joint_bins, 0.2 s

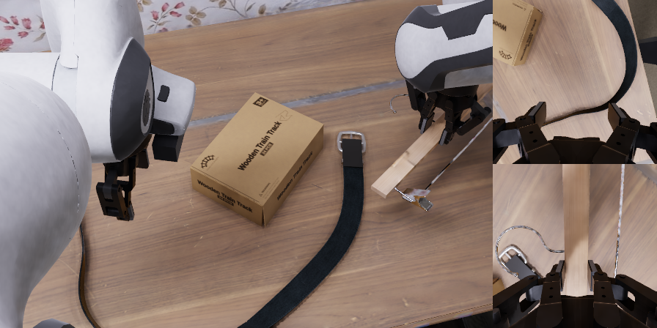R joints -8 17 0 -122 -2 137 5, 560 -330 125, -3 -2 -100, -83 -55 4, 27. L joints -7 -4 -5 -133 1 131 54, 494 148 222, 2 1 -100, -93 37 -1, 73. Camera 20 115 871, 58 -14 -80, -24 -97 0

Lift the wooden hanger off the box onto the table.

120 130 124 125 129 133 115 1 125 161 125 161 134 128 138 201
